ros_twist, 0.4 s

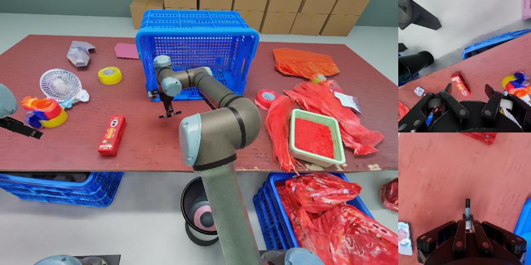R 728 102 61, 0 0 -100, 94 35 0, 13. L 408 524 278, 30 -20 -93, 44 90 -5, 88. Camera -15 -14 769, 65 -5 -76, -3 -100 4

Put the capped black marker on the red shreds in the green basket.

right_twist: {linear: {x: -0.038, y: -0.123, z: 0.022}, angular: {x: 0.00, y: 0.00, z: 0.39}}
right_gripper: {position: 0.000}
left_twist: {linear: {x: 0.000, y: 0.000, z: 0.000}, angular: {x: 0.00, y: 0.00, z: 0.00}}
left_gripper: {position: 0.087}
